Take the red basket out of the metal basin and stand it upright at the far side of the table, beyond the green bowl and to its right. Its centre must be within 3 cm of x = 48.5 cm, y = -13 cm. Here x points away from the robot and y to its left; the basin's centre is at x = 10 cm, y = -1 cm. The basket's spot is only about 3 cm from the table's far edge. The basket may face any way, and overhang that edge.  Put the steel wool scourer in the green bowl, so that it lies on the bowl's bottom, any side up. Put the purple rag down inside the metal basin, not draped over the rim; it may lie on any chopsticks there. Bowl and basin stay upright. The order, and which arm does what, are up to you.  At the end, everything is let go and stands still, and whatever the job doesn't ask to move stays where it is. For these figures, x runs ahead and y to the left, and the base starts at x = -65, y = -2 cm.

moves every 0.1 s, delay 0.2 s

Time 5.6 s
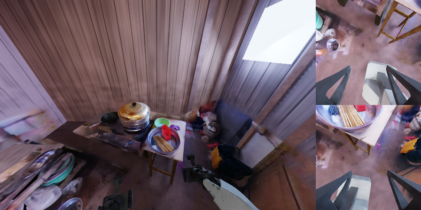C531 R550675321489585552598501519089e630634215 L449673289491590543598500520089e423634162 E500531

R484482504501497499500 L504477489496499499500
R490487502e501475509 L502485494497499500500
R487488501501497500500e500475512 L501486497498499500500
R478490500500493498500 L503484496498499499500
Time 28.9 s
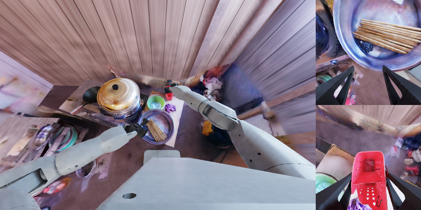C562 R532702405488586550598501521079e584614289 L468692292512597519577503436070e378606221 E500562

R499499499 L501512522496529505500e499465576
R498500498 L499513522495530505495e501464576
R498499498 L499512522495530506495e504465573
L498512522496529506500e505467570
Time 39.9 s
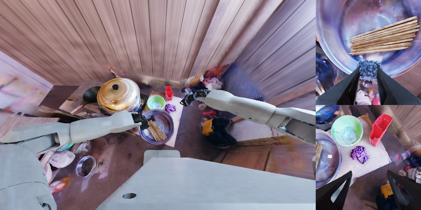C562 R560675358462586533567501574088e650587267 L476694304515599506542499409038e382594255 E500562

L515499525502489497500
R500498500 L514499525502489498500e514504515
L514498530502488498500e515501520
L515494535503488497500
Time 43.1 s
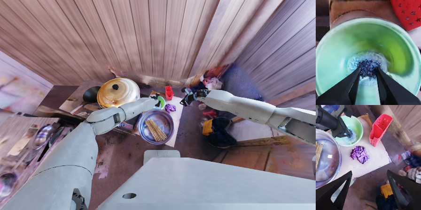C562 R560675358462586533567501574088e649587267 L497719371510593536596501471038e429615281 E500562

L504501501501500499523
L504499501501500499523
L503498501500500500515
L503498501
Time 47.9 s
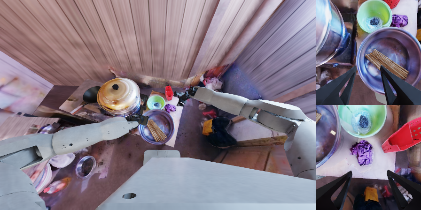C562 R551693363461592510522499598088e632594281 L472676312513589543596500473060e374592242 E500562

R494505502500493499500e488509502 L488494479
R495504503500495499500e489510499 L490494483
R495504503500497500500 L492495486
R496506496499497499500 L495496492
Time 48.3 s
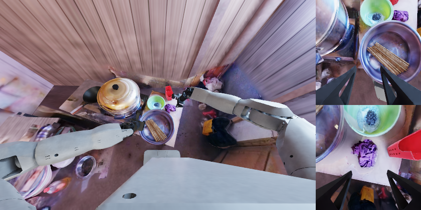C562 R548697363463593504510499599088e626597284 L466674303512589545597500474060e369586235 E500562

R497504496 L496497493
R498501499499498500500 L497496493
R499501501e495506498 L496497492501499500500
R499501501500498499500e495506497 L496497492e497496490
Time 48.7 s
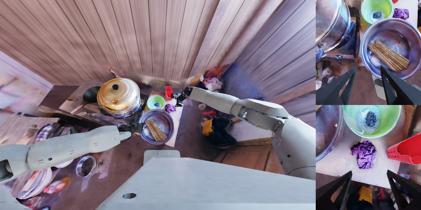C562 R547699364463593503508500600088e624598284 L465673299512589545597500474060e368584232 E500562

R497503498 L496497492
R497504495499498500500 L496498490
R498502498 L497498494
L498498498
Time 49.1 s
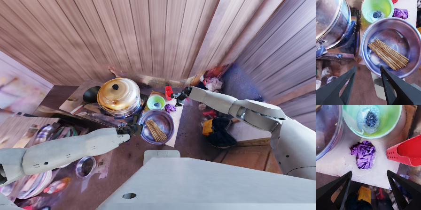C562 R547699364463593502506500600088e623600284 L464672296512588545597500475060e367583229 E500562

L499498500
L500498500
L499498500
L499498500
L500498500
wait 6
R500510498
R499523496
R498534493
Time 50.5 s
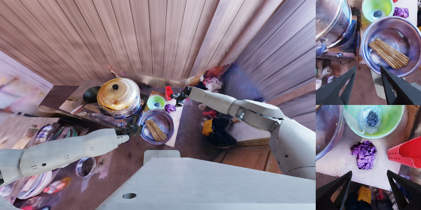C562 R546700364463593502505500600088e622601284 L463672296512588545597500475060e366582229 E500562

R496535492499499499500
R496530494
R496515498e489511496
R498511500e491510495
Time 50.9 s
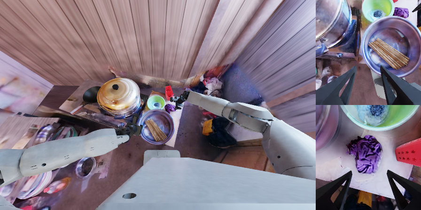C562 R546713362464593500504501600088e617606283 L463672296512588545597500475060e366582229 E500562

R499512501
R502514499
R499508501
R498506500
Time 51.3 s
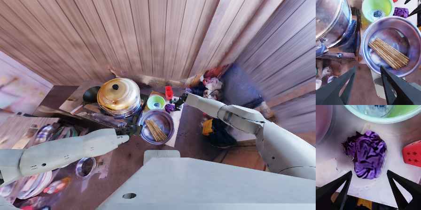C562 R546719362464593501504501600088e612610282 L463672296512588545597500475060e366582229 E500562

R498506500
R499506501
R499506501
R499506501
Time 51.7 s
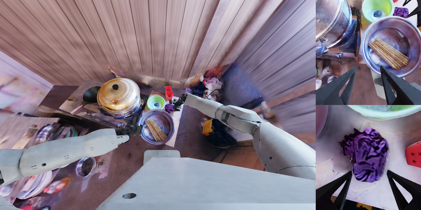C562 R546722362464593500504501600088e610611282 L463672296512588545597500475060e366582229 E500562

R499504501
R500503500
R500502500
R501502499
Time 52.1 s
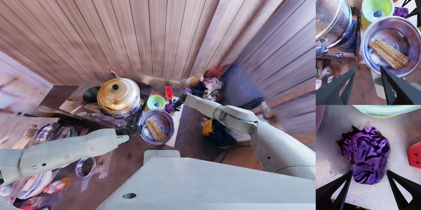C562 R545724362463593500503501600088e608612283 L463672296512588545597500475060e366582229 E500562

R501502499
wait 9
R500501500501500500460
R501502500501500500460
R502502499501501499460
R502499499501501500460
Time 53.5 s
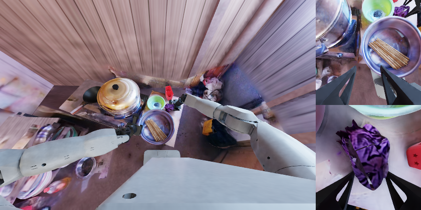C562 R545724362463593500503501600065e608612283 L463672296512588545597500475060e366582229 E500562

R500497502501500500460
R503497505502501500470
R503498505502501500470
R503498505502501500470
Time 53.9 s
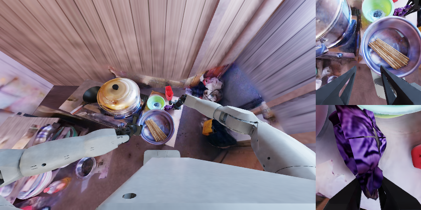C562 R545724360463593499503502600030e608612282 L463672296512588545597500475060e366582229 E500562

R502497505
R502497505
R502497505
R502497505
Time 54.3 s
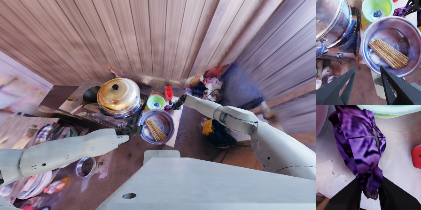C562 R545724360463593499503502600030e608612282 L463672296512588545597500475060e366582229 E500562

R501497505
R501497505
R501497505
R501497505
R501498505
R502497505
R502497505
R503498505
R502497505
R507487504
R511477502502501501490
R516465499500500502490
R521460498500500502490
R517448503
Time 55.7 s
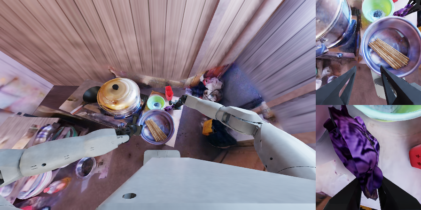C562 R545722358463593500502501600030e613611281 L463672296512588545597500475060e366582229 E500562

R510439506
R503437507500501500490
R502439507
R499450505500500500490e516484498
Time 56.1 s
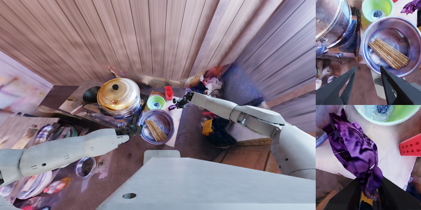C562 R552706357463593500503501600030e626604278 L463672296512588545597500475060e366582229 E500562

R499461503e512489498
R501479502
R501492498
R502496498
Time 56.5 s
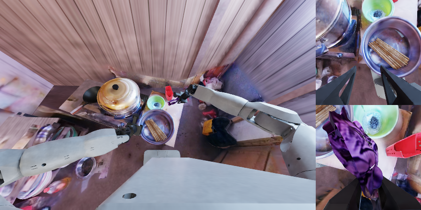C562 R551688361463593502504499600030e632598279 L463672296512588545597500475060e366582229 E500562

R501494500
R500494501
R501494501
R501495500
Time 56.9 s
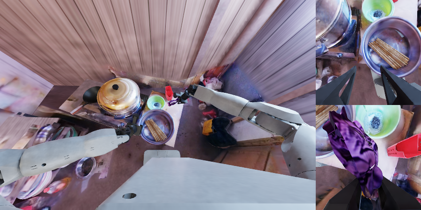C562 R551688359463593501503500600030e632597279 L463672296512588545597500475060e366582229 E500562

R500496500
R500497500
R499498500
R499498500
